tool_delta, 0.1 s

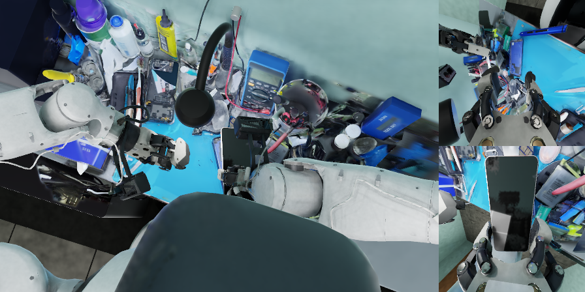R 42 857 92, -30 93 23, 95 31 -1, 83. L -93 851 121, 73 61 -31, -67 72 -17, 50. Camera 1004, 0 98 18, 100 0 0

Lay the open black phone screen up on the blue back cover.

R492507541492506472468 L477526469470503519487
